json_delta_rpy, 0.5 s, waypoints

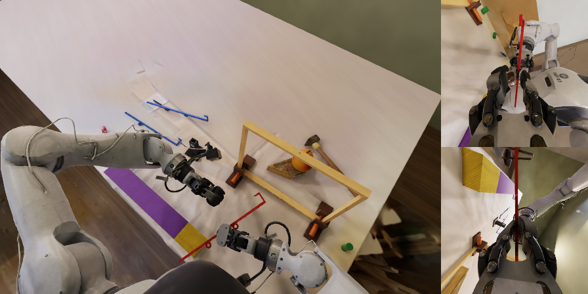R 275 105 157, -31 91 -27, -36 15 92, 7. L 338 170 181, 8 -99 -11, -37 -13 92, 22. Camera 177 17 868, 38 33 -86, 66 -75 0

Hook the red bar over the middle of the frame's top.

{"right": {"position": {"x": 103.6, "y": -51.9, "z": 25.5}, "rotation": {"roll": -20.7, "pitch": -22.8, "yaw": -14.9}, "grip": 0.00}, "left": {"position": {"x": 21.0, "y": 152.0, "z": 16.5}, "rotation": {"roll": 26.7, "pitch": -15.4, "yaw": 9.2}, "grip": 0.19}}
